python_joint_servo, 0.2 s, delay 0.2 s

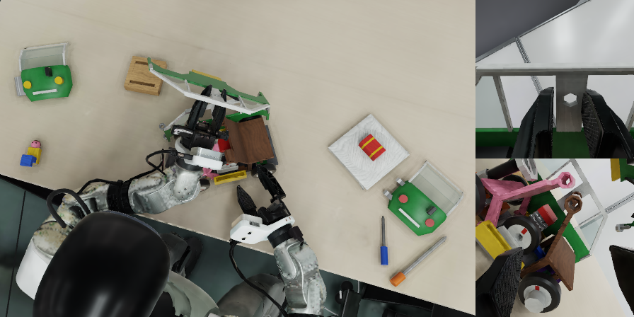R joints 2 -36 9 -16 -19 -26 20, 267 -70 99, 65 75 -9, 49 -33 81, 69. L joints -39 22 -47 -15 16 20 51, 338 19 260, 76 -10 64, 24 -87 -42, 20. Camera 55 -128 928, 28 11 -95, 36 -93 0
right.servo_j([0.031, -0.636, 0.161, -0.275, -0.325, -0.460, 0.354])
right.gripper.move(0.069)
left.servo_j([-0.682, 0.380, -0.826, -0.266, 0.283, 0.352, 0.895])
left.gripper.move(0.020)

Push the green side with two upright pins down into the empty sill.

right.gripper.move(0.070)
left.servo_j([-0.685, 0.357, -0.870, -0.227, 0.328, 0.342, 0.928])
left.gripper.move(0.000)
